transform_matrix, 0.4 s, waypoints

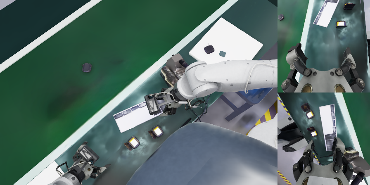R 314 -208 158, 22 45 -86, 90 -44 0, 63. L 357 91 76, 19 -80 -57, -98 -12 -15, 121. Camera 189 18 1017, 25 -23 -94, -68 -73 0
right matrix: 0.379 0.898 0.223 0.314 0.777 -0.440 0.451 -0.208 0.503 0.003 -0.864 0.158; gripper: 0.063
left matrix: -0.047 -0.982 0.185 0.357 -0.588 -0.123 -0.799 0.091 0.807 -0.146 -0.572 0.076; gripper: 0.121

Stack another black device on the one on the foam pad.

right matrix: 0.276 0.948 0.159 0.307 0.819 -0.319 0.477 -0.164 0.503 -0.001 -0.865 0.129; gripper: 0.064
left matrix: -0.063 -0.985 0.162 0.358 -0.587 -0.095 -0.804 0.083 0.807 -0.146 -0.572 0.073; gripper: 0.120
